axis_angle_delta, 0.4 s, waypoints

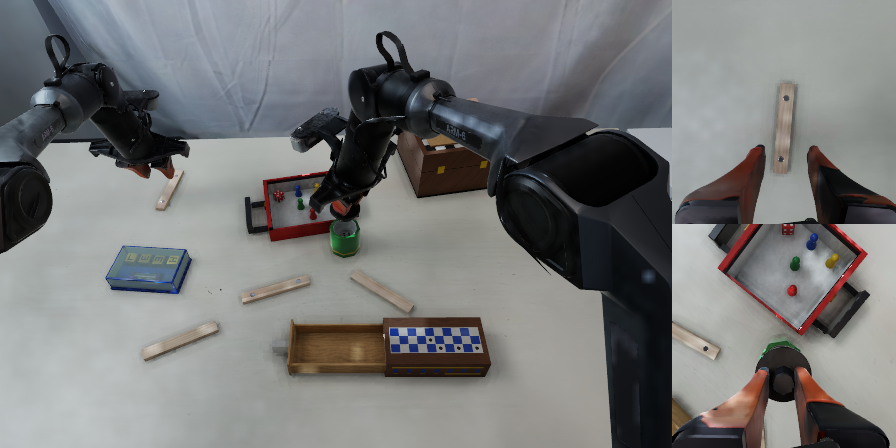R 416 -52 111, 18 18 -97, 72 -69 1, 16. L 556 286 70, 31 -4 -95, -8 -100 1, 34. Camera -75 -37 592, 68 0 -73, -3 -100 -3

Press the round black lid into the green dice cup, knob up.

right position: 0.0 0.0 0.0; gripper: 0.0
left position: 0.8 0.1 -0.2; rotation: 0.02 -0.51 -0.86 2.8; gripper: 3.4
